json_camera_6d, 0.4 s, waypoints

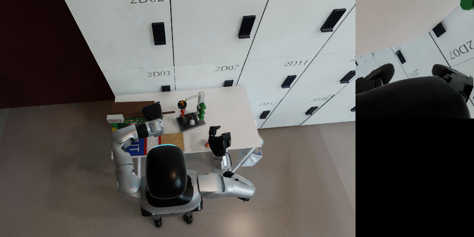R 219 66 1036, 48 -53 70, -62 -77 -16, 58, tips -18 50 129, -20 118 126, -50 44 58. L -87 -23 1042, 18 12 98, -11 -98 14, 9, tips 6 76 120, 9 92 126, 46 41 54. Camera 1085, -2 -46 -89
{"right": {"position": [0.219, 0.066, 1.036], "rotation": [-0.618, 0.357, 0.700, -0.621, -0.768, -0.156], "gripper": 0.058, "thumb": [-0.018, 0.050, 0.129], "index": [-0.020, 0.118, 0.126], "middle": [-0.050, 0.044, 0.058]}, "left": {"position": [-0.087, -0.023, 1.042], "rotation": [-0.979, 0.127, 0.161, -0.106, -0.985, 0.137], "gripper": 0.009, "thumb": [0.006, 0.076, 0.120], "index": [0.009, 0.092, 0.126], "middle": [0.046, 0.041, 0.054]}}

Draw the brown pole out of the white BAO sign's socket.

{"right": {"position": [0.219, 0.066, 1.035], "rotation": [-0.619, 0.357, 0.700, -0.621, -0.768, -0.158], "gripper": 0.063, "thumb": [-0.018, 0.050, 0.129], "index": [-0.020, 0.118, 0.126], "middle": [-0.050, 0.044, 0.058]}, "left": {"position": [-0.086, -0.050, 1.066], "rotation": [-0.994, 0.079, 0.076, -0.058, -0.966, 0.253], "gripper": 0.000, "thumb": [0.006, 0.076, 0.120], "index": [0.009, 0.092, 0.126], "middle": [0.046, 0.041, 0.054]}}
